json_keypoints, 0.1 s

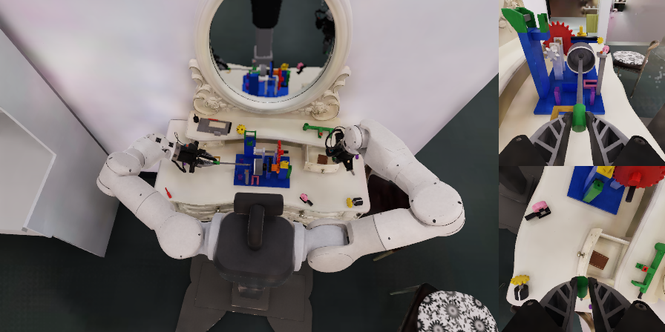R 388 -306 232, 19 10 -98, 94 28 21, 12. L 409 198 111, -1 -90 -45, -100 1 1, 15. Camera -199 12 1242, 47 2 -88, 6 -100 1
{"right": {"points": [364.2, -318.0, 349.5, 372.4, -311.0, 228.9, 402.7, -301.9, 235.8]}, "left": {"points": [410.1, 305.3, 164.9, 391.6, 198.0, 111.5, 426.3, 197.7, 111.3]}}

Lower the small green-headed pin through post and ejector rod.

{"right": {"points": [364.2, -318.0, 349.5, 378.2, -309.1, 230.3, 396.9, -303.5, 234.5]}, "left": {"points": [409.9, 303.4, 160.1, 398.9, 196.1, 106.5, 418.9, 196.0, 106.4]}}
